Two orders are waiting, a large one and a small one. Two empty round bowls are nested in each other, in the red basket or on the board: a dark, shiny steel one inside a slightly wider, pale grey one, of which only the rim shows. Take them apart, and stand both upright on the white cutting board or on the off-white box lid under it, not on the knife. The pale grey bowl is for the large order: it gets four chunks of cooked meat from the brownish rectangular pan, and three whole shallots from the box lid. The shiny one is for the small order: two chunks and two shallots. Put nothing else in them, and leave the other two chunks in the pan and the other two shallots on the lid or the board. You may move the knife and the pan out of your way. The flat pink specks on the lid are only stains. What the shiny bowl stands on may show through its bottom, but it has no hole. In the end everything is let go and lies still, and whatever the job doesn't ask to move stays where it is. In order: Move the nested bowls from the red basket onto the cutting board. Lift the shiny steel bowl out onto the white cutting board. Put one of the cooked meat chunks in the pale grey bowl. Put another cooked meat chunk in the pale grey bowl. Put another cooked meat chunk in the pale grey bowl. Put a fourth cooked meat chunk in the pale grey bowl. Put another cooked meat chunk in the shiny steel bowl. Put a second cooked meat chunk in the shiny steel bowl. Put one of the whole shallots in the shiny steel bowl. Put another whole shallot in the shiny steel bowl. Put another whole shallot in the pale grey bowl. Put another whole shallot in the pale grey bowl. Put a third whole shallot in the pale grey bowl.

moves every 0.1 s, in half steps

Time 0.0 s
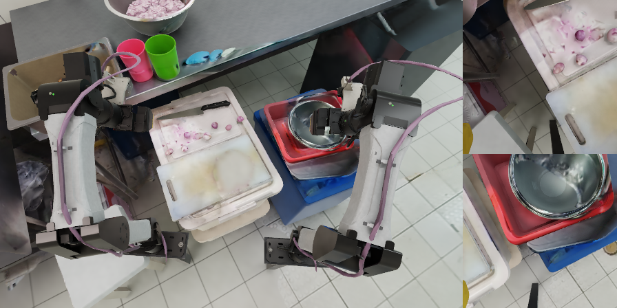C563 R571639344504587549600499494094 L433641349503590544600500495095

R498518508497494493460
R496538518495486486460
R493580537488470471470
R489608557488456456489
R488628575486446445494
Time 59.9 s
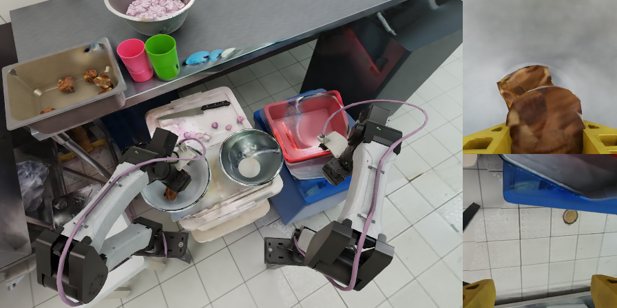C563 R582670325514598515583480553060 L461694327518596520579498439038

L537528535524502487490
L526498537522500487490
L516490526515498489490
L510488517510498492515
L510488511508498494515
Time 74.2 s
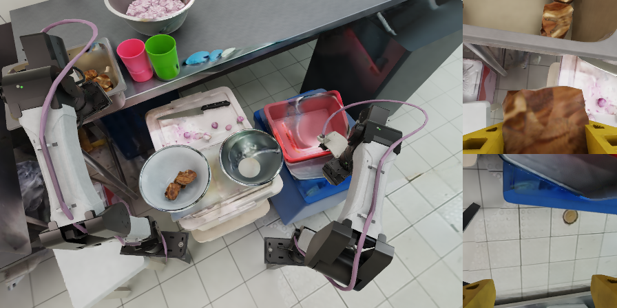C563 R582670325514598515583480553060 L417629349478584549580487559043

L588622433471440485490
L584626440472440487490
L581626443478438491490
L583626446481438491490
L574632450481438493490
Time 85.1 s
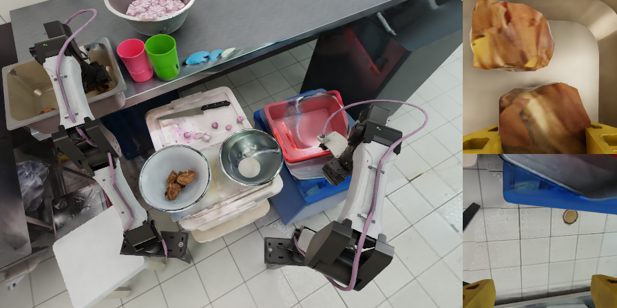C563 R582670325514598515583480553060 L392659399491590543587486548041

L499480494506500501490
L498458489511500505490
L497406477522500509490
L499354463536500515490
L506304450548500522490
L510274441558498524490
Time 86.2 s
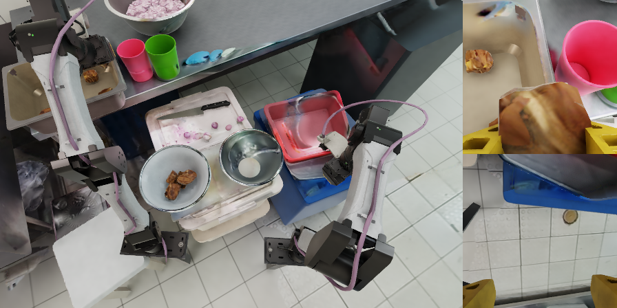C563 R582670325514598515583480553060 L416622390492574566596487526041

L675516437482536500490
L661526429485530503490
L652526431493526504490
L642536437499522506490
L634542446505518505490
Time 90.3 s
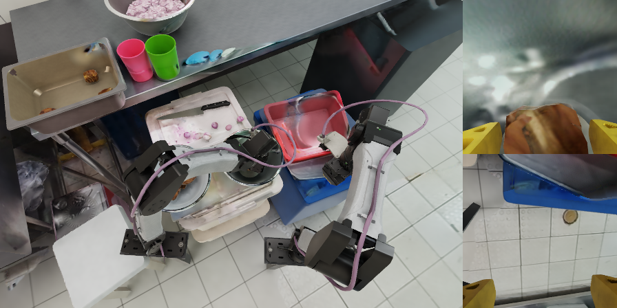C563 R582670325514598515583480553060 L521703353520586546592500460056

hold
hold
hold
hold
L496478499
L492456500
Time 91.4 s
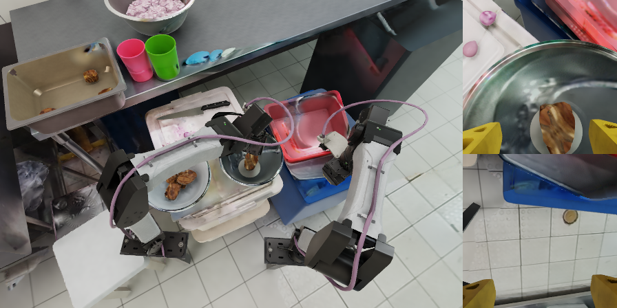C563 R582670325514598515583480553060 L515671356523583551593497463058

L378390504495482511510
L357416505493472511506
L346428509495466511500
L337434513498462510500
L334434516500462508500
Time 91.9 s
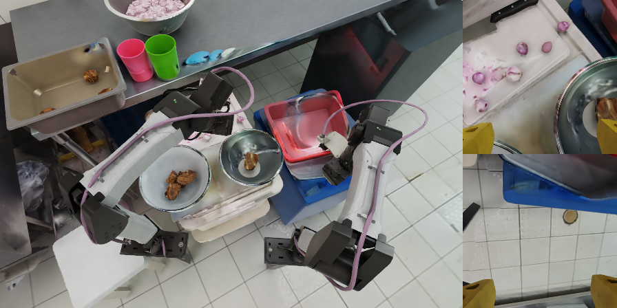C563 R582670325514598515583480553060 L487651358510583555599498485066

L335434518503462507500
L337434519503464505500
L342434518503466505500
L345432519501470504500
L351434520501470502500
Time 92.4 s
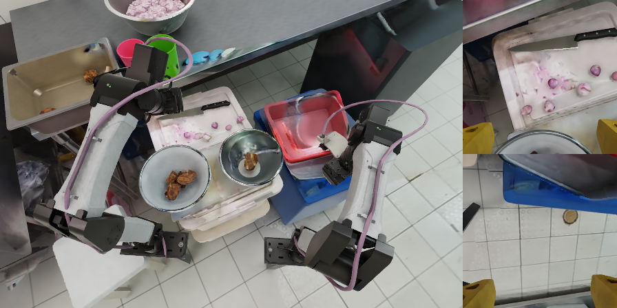C563 R582670325514598515583480553060 L451635363491579560599499516066

L355440523500470502500
L355460540496474501500
L356478554494478501500
L356496571494484501500
L360504580496488501500
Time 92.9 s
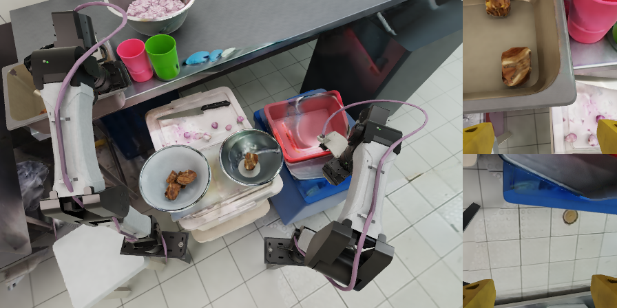C563 R582670325514598515583480553060 L417624370475577558591499541066

L367520594500490502500
L370532605501488502500
L396554607
L417564608504504501500
L447560586506508501500
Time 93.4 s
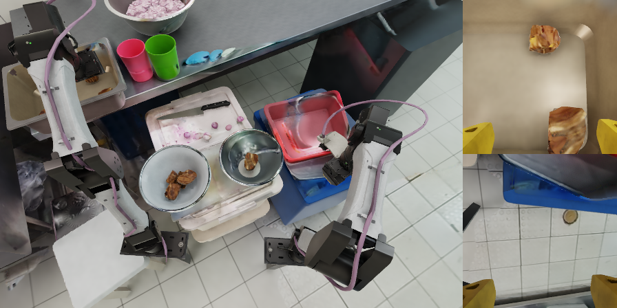C563 R582670325514598515583480553060 L395632385469579553587501550066

L464546572508508502500
L479530553508508502500
L485518544506506501500
L488518534504506501500
L487520528
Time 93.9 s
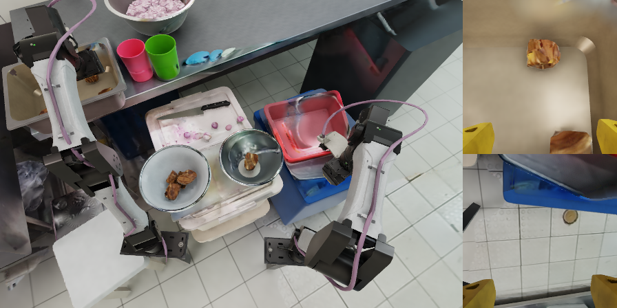C563 R582670325514598515583480553060 L393635389469577556588501548066

L489518528
L490520526
L491520520
L493514513
L497502505
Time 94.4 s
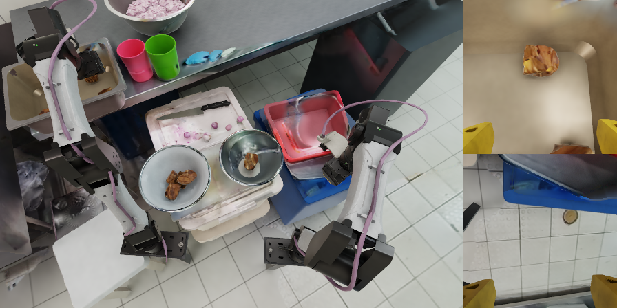C563 R582670325514598515583480553060 L391637393470577557589500546066

hold
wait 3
L490512516
L480522532499498498500
L463540561497498497500
L452550579495500497500
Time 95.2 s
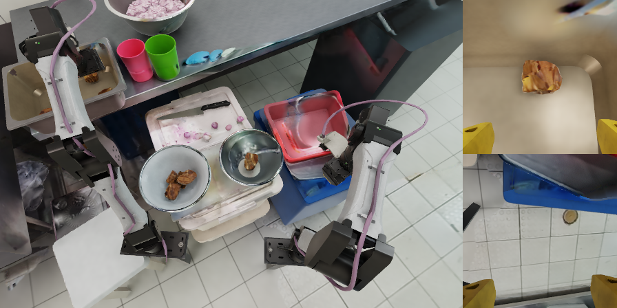C563 R582670325514598515583480553060 L387641400470577557588500547066

L462556565495500497500
L476560540493500496500
L493554511493500496500
L496542509
L495536511
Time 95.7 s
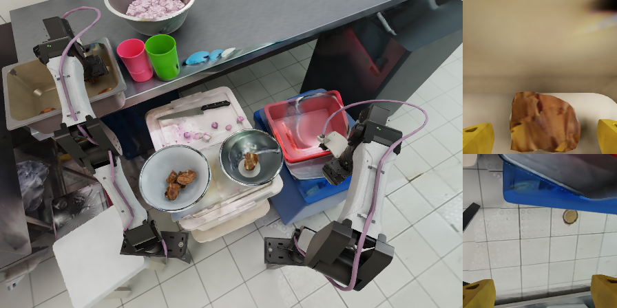C563 R582670325514598515583480553060 L382658408473582551588500547066

L496506509507500504500
L493478511513500505500
L494480507511500505500
L498478500507500504500
L501480494
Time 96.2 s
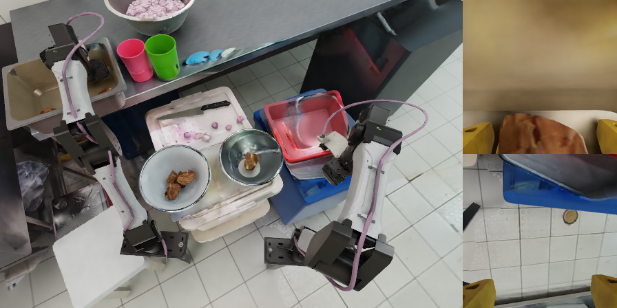C563 R582670325514598515583480553060 L381661411472580554589500547066

L503480488
L503480488
L506480485
L504480484
L505480487
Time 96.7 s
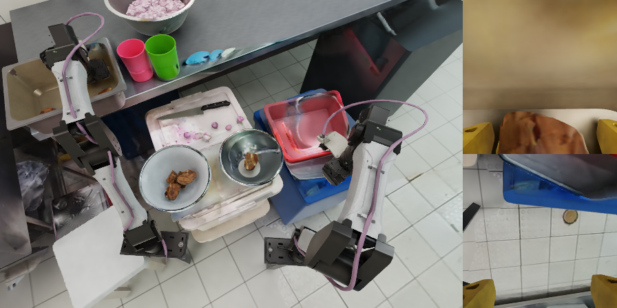C563 R582670325514598515583480553060 L381661411472580554589500546066

L502480490
L501486494502500500460
L501492496502500500460
L500498498500500500460
L500502500500500500460
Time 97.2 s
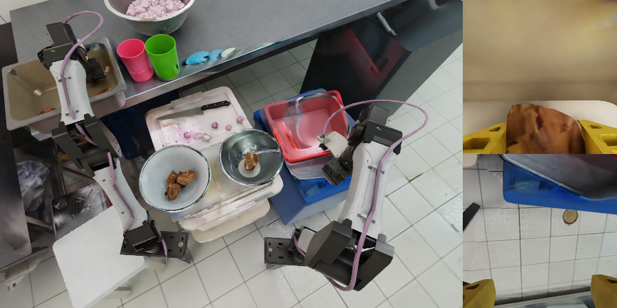C563 R582670325514598515583480553060 L382659409472579554589500546040

L500498502502500500461
L500500502502500500461
L504482493
L506464485506500501490
L517420463509500504490
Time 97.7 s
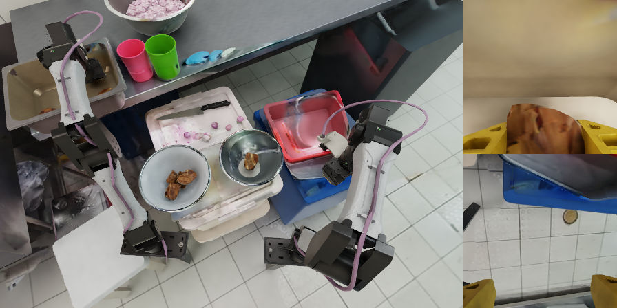C563 R582670325514598515583480553060 L382657408472579554589500546039

L526380444515500508490
L531350429517500508490
L536344424517500508490
L554364427515506508490
L570390430511514507490
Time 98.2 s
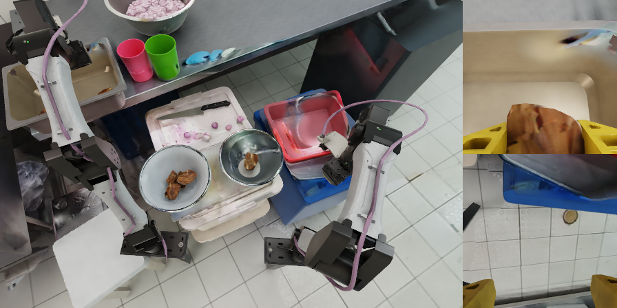C563 R582670325514598515583480553060 L388627395467569565589499546039

L590436441500540508490
L604466459491566512490
L619502477484584515490
L628522487482594516490
L643530487482598516490
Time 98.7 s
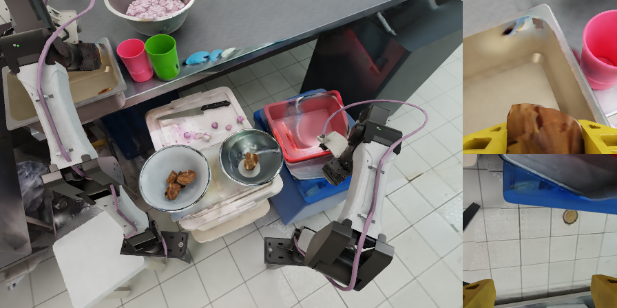C563 R582670325514598515583480553060 L407619386488569571599508509039

L653526481484602515490
L661528470488602516490
L667534462488602516490
L668544451487600513490
L664548449487600513490
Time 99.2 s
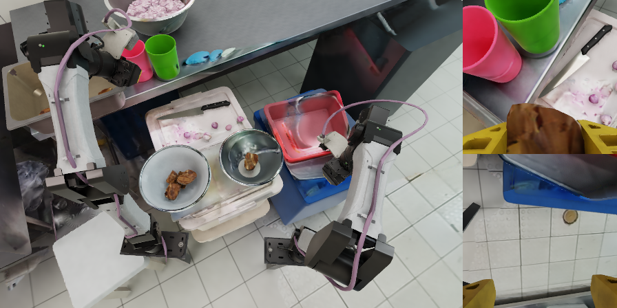C563 R582670325514598515583480553060 L437624379523576561584516448039

L657564443487592511490
L656574438486586509490
L653578434488582507490
L651570437490578506490
L648568441492574506490
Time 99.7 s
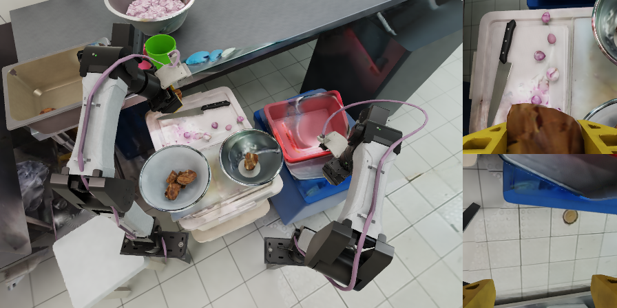C563 R582670325514598515583480553060 L467639366542584533543513411039

L649568443493572504490
L649568443493570504490
L647570444491570504490
L646576446488570505490
L646590448484568508490
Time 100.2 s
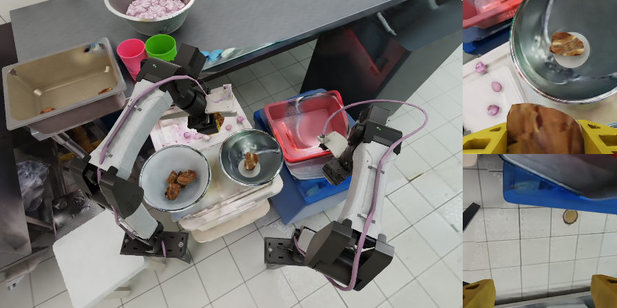C563 R582670325514598515583480553060 L496651353547588508496511401039

L642596447481572510490
L637592444481574510490
L619598450484566506490
L600612450485556505490
L570636457487544503490
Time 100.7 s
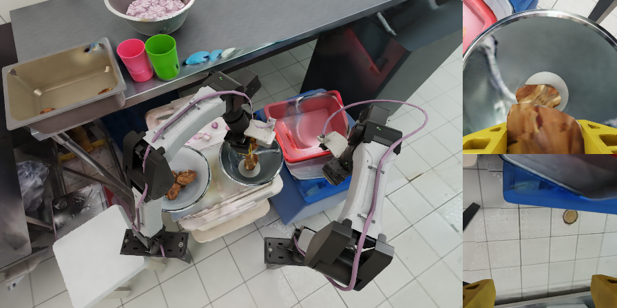C563 R582670325514598515583480553060 L520670344538591484455503411039

L551656467487538503490
L536648478489530502490
L532630487490526500490
L529596490493518496490
L526574488493514496490
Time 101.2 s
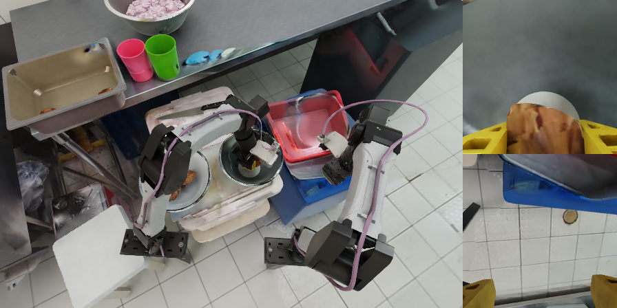C563 R582670325514598515583480553060 L525693342533592477441501419039

L521562482491510496490
L517558479488506499490
L511550478487504501490
L509540478487504503490
L506532477485504503490
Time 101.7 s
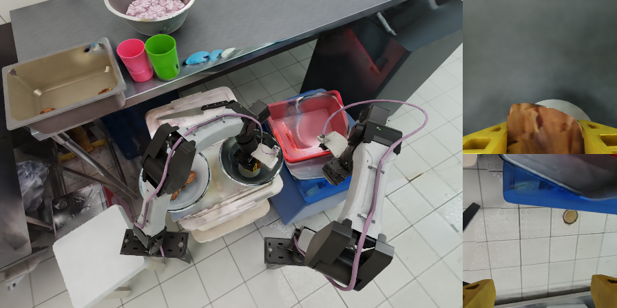C563 R582670325514598515583480553060 L526697343535591478439504421039

L506530477485502503490
L504530476485502505514
L504532474485502505514
L502528476486502505513
L498518481489502504500
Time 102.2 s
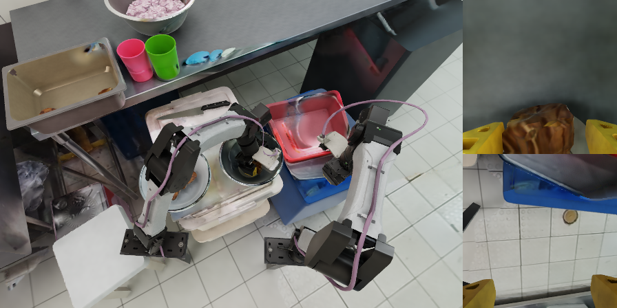C563 R582670325514598515583480553060 L527700341534591475438501421052

L497508487491500502500
L496508491493500503500
L496508491493500503500
L496508493
L495504495
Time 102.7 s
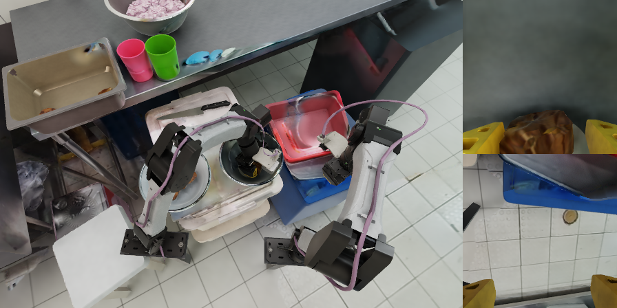C563 R582670325514598515583480553060 L527701340534590472438498421052

L497502497
hold
hold
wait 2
L492480506502498500500
L485460513501496502500
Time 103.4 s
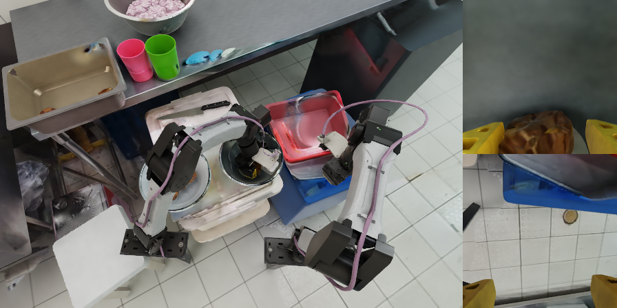C563 R582670325514598515583480553060 L527701339532590470438496421052

L466414529501490502500
L454368547505486503500
L437342574507482504500
L423338580507482506500
L419376581507460514492
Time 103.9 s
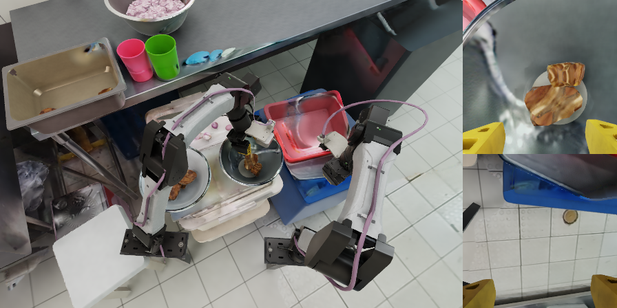C563 R582670325514598515583480553060 L520676353538590479448502414050

L420428578502438525492
L425480583498418533495
L432496603502408533500
L440506613507402530500
L441514618512396529500
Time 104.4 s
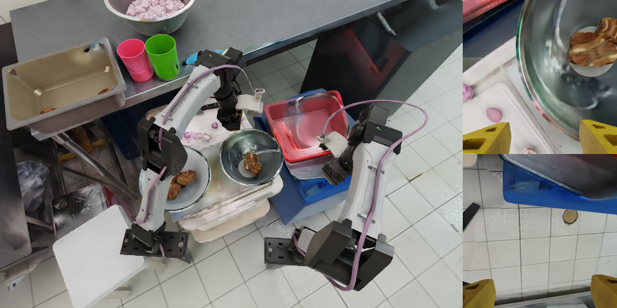C563 R582670325514598515583480553060 L508671370530595495493497400044

L442540614510408529500
L446562617508424527500
L455584602505444524500
L459598587501460521500
L470578559502474517500
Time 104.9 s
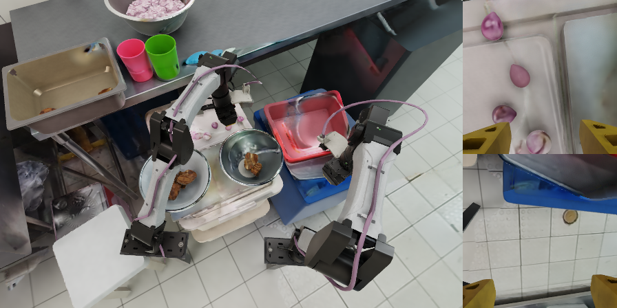C563 R582670325514598515583480553060 L499689385515599497531493405044

L483548545507482512500
L491512537513488505500
L495494532516492504500
L494490527514494503500
L493492523511494505500
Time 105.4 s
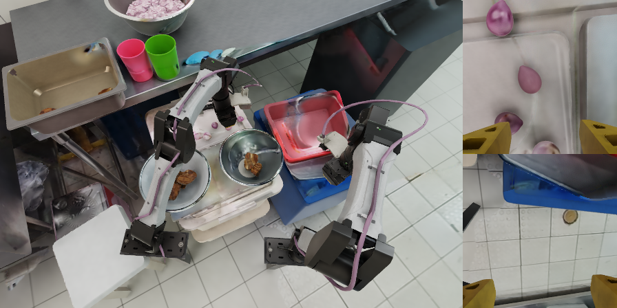C563 R582670325514598515583480553060 L498694388513599498534493406044

L493492523511494505500
L493490523512494503500
L495490521510496502500
L496490516508496502500
L498492510506498501500
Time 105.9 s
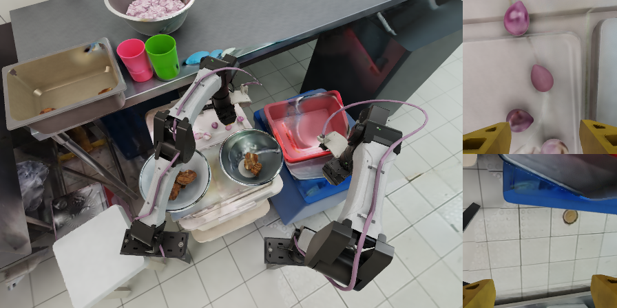C563 R582670325514598515583480553060 L497693390511599502537498407044

hold
hold
hold
hold
L499502496
hold
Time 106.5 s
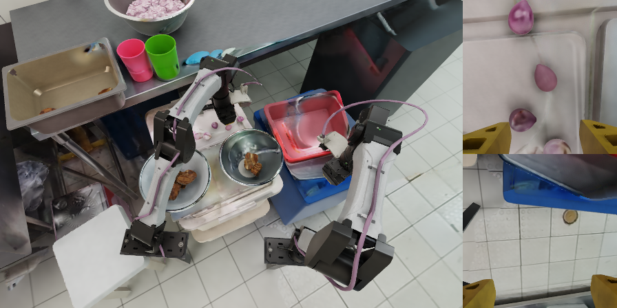C563 R582670325514598515583480553060 L497693390510599503537499407044

hold
L500496500
L502496500
L502496500
L502496500
L502496500
L502496500
L502496500
L502496500
L500496500
L504510501500490498500
L508524502500480498500
L512546501500472498500
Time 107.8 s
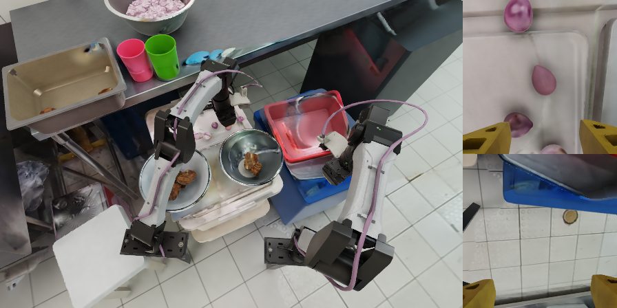C563 R582670325514598515583480553060 L497697390509600501541497409044

L518554504503466497500
L516546512507474496500
L517536516511484496500
L517522516513492497500
L513516513511496496500
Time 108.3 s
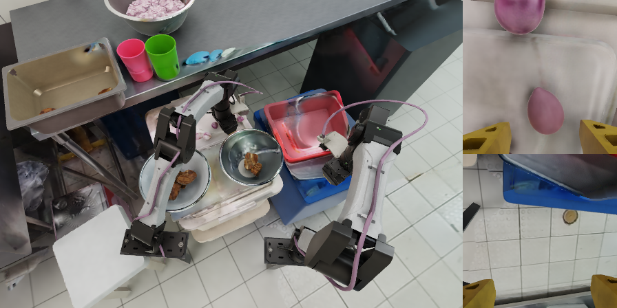C563 R582670325514598515583480553060 L497710390509600501552496415044

L510512509509498498500
L508508508509498498500
L507502506506498499500
L508496502
L506494501
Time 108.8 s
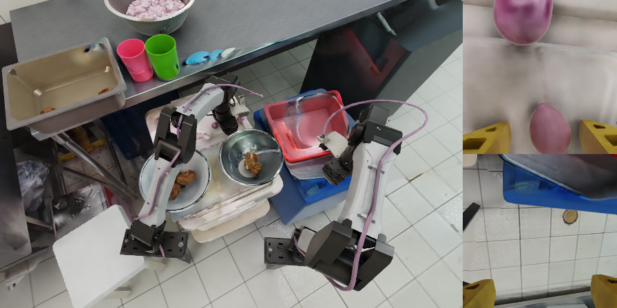C563 R582670325514598515583480553060 L498712391510599502553497415044

L504494499
L504494499
L504494499
L505494497
L503494497
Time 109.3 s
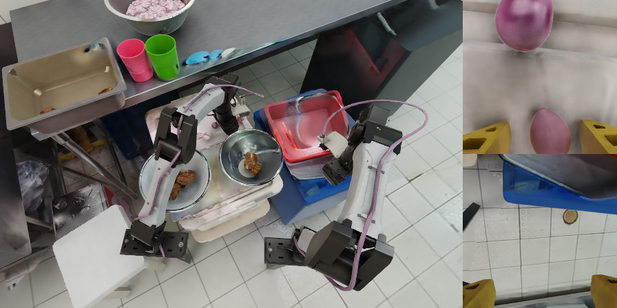C563 R582670325514598515583480553060 L499712391510599504553498415044

L500494498502500500460
L500496502502500500460
L499496504502500500478
L499498504502500500478
L500498502500500498478
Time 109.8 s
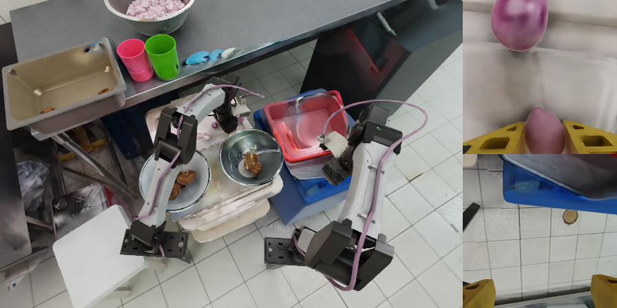C563 R582670325514598515583480553060 L499712391509599504553499415022

hold
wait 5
L502478492
L503456488502502499490
L506406475504502499490
L506364465507502497490
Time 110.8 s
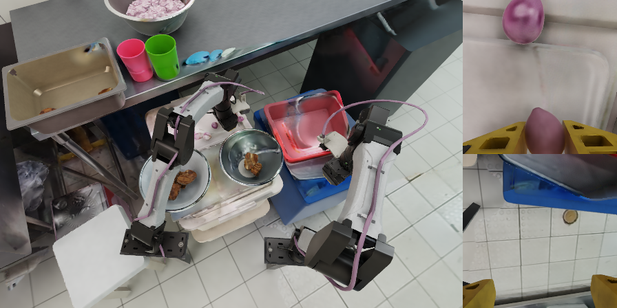C563 R582670325514598515583480553060 L499704390511599507553500415022

L511334453507502497490
L512322451509502498490
L513334429506504501490
L508356405500504508490
L510414363493510519490
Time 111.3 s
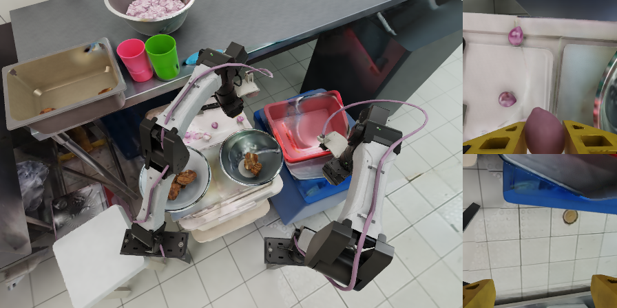C563 R582670325514598515583480553060 L504669379516597516549506413022

L516458337492516527490
L513530334481516537490
L514578355478512540490
L506636407476504540490
L501670443477498536490
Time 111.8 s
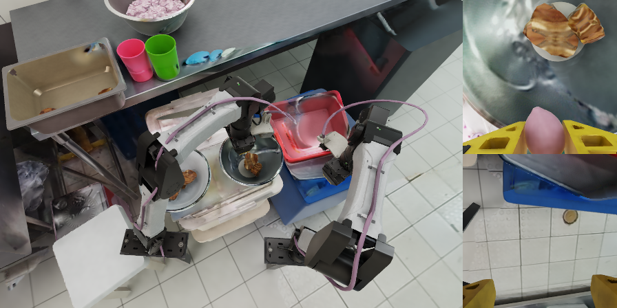C563 R582670325514598515583480553060 L509676346498600500535501406022

L501652478488494526490
L508632494494494517490
L512608501497496514490
L513590499495498511490
L510572500495500511490
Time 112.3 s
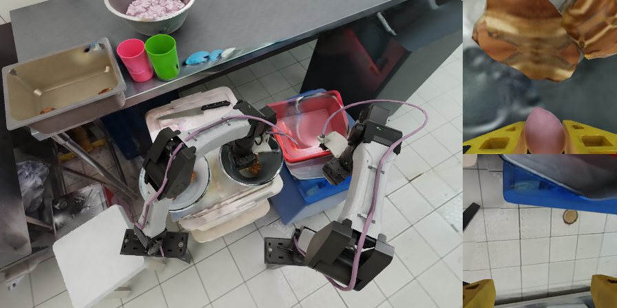C563 R582670325514598515583480553060 L509695343490599495537499407022

L502562499495500511490
L499550498495500511490
L495540497495500511490
L495536497495500511490
L493534496495500511490
